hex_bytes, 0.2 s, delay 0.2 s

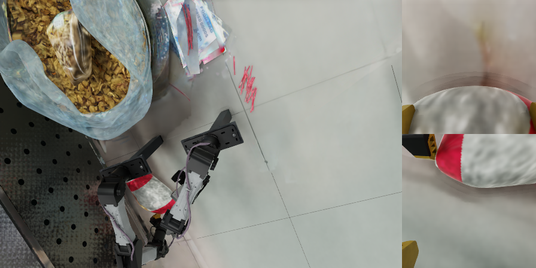R -366 1187 -712, -57 58 -59, -72 -1 69, 94. L -478 1248 -915, -8 97 23, -91 3 -42, 94. Camera 1303, -21 92 -33, 97 23 0

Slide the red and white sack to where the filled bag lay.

8008008008008008000078427FC7C07FB83E7F7000
